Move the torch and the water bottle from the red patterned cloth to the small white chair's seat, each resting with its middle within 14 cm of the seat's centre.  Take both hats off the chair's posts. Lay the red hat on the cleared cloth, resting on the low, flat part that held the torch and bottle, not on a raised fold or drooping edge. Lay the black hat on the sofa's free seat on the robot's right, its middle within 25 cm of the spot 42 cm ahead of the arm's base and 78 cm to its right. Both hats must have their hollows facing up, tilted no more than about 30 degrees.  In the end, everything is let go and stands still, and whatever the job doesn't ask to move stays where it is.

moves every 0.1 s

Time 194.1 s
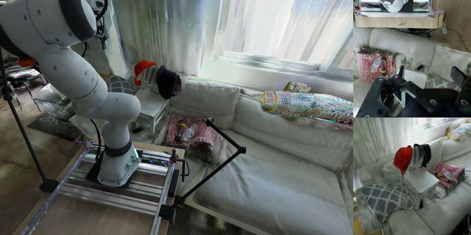C540 R404582472505599485402508518089e427526367

R517519503501502500500
R535539507502504500500
R551556510503506500500
R562565510504507500500
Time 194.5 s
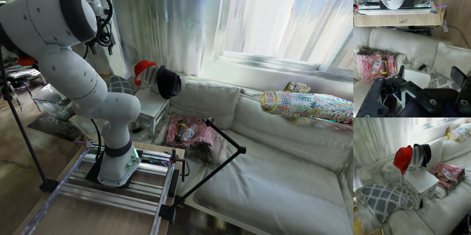C540 R412592475504599485403507522089e427526368

R565567508505507500500
R565566506506507500500
R564564505506506499494
R563563505506506499494
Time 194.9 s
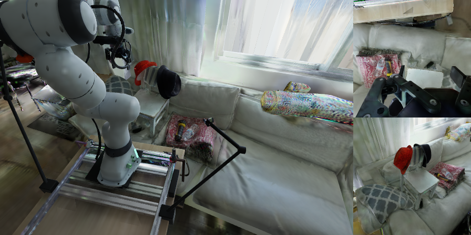C540 R430613479502599488405505531085e428525369

R562563506506506499494
R561564508506506499500
R561565509505506499500
R561565510504506499500
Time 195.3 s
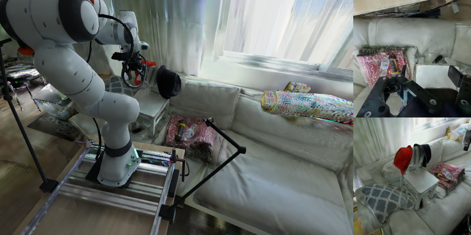C540 R447631481501600494408503538081e429524374

R561566511503506499500
R562566512503506499500
R562567513503506500500
R562567513503506500500
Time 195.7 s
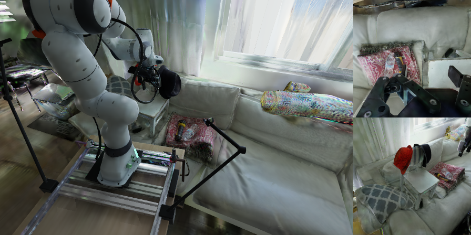C540 R464650484500600498411501546081e434522389

R562568514503506500495
R563568514503506500495
R563568515503506499495
R565568517502506499500
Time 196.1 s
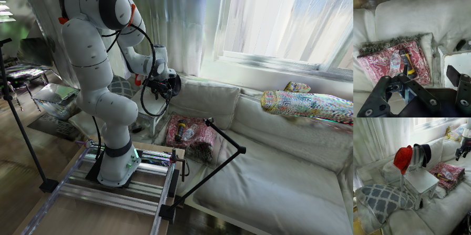C540 R481669486500600502415499552076e445524408

R565569519502506500500
R566570520503506500500
R566571521503506500500
R566571521504506500500
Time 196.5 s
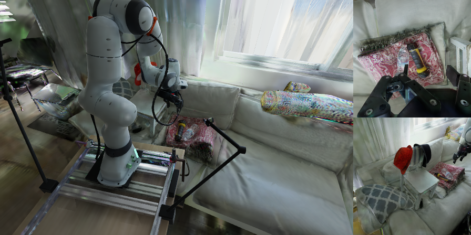C540 R498688489501600504419498558075e459534427

R563573521504506500500
R560574522504506501500
R554578523503504501500
R549581524503503501500
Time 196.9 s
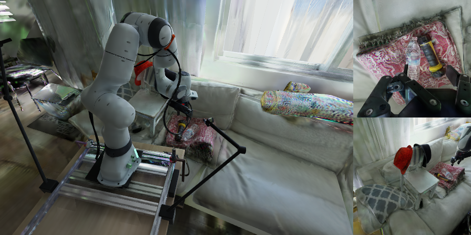C540 R515709492500600505422497562075e474550439

R545584526503501500500
R542586526
R531563522
R521539518
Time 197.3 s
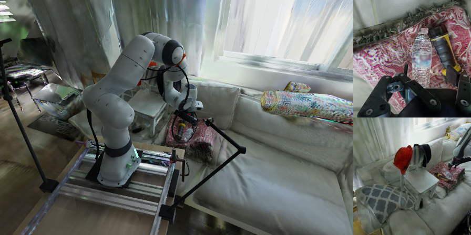C540 R524730496500600505422497563075e485569447

R513517515
R509502513
R507496510
R505496507
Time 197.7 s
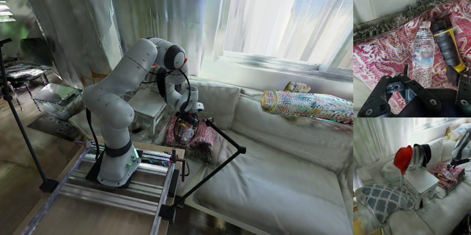C540 R526733499501600507422496563075e486574448

R503497503
hold
hold
hold
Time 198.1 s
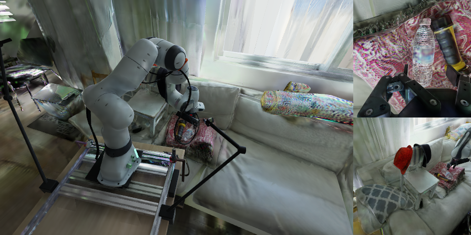C540 R527733499501600508422496563075e487574448

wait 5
R498522501500499501500
R497545503500498502500
R497560504500498502500
R501569507
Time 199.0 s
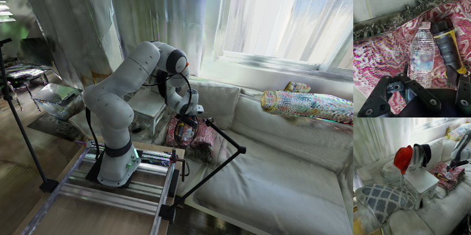C540 R525741499498600507422494562075e488580449

R504561508
R507548510
R507530510
R508517509
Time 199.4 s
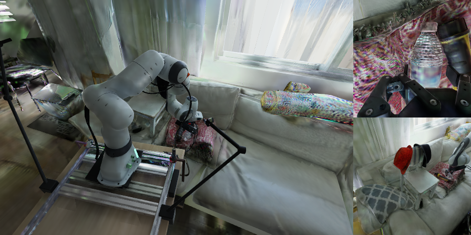C540 R524754499497600507422494562075e490592451

R507508507
R506504506
R504504504
R503505503
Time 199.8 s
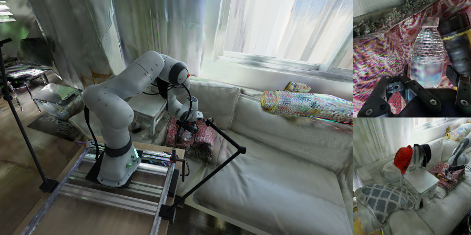C540 R526754501498600507422494562075e490593451

R502505502501499499460
R502505501501499499460
R501503501501499499460
R501502500500499500460
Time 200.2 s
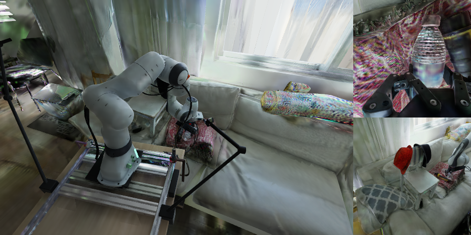C540 R526755501498600508421494561058e491594451

R501501500500500500460
R501501500500500500460
R501501500500500500460
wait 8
R500483498
R500464496
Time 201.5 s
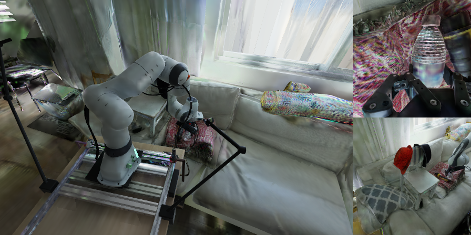C540 R526754501498600509421493561058e491593451

R493447495500499500490
R484433492
R465426491499497501490
R449424489499496502490
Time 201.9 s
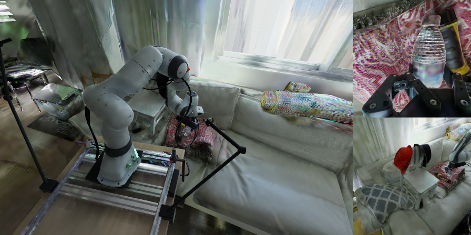C540 R524741504499599511421492560058e489582449

R434425489499495502490
R425426489499494502490
R422428488499494502490
R421428488499495502490
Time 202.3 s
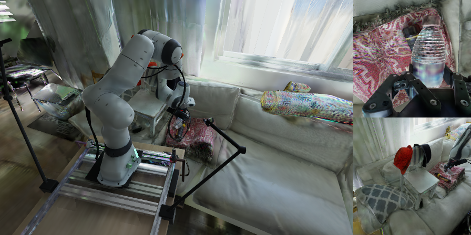C540 R506724506495599512416489553058e481565447

R423430488500496501490
R425431488500497501490
R424437491500498501490
R423443495500498501490
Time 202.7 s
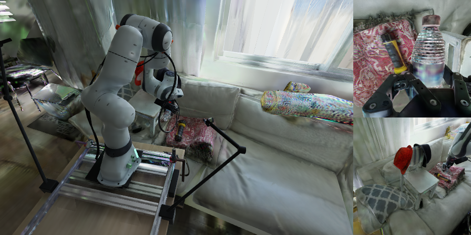C540 R484708509492599514413486547058e470551443

R421453501500498501490
R419461506499498501490
R419467510499498501490
R419471513499498502490
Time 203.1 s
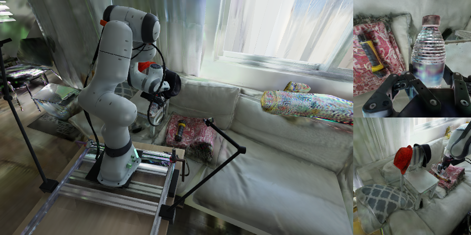C540 R460699515490598517410484541058e458544442

R423475518499498502490
R428477523499498502490
R436481533499498502490
R441484544499498502490
